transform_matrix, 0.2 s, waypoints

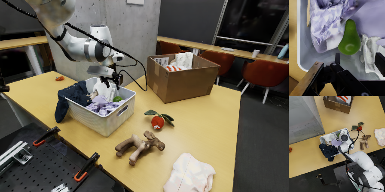R 693 103 204, 19 2 -98, -27 96 -3, 62. Camera 168 -435 621, 72 44 -54, 55 -83 6
matrix: -0.945 -0.265 0.193 0.693 -0.267 0.964 0.018 0.103 -0.191 -0.035 -0.981 0.204; gripper: 0.062

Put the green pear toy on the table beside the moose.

matrix: -0.951 -0.233 0.203 0.710 -0.236 0.972 0.009 0.102 -0.200 -0.039 -0.979 0.188
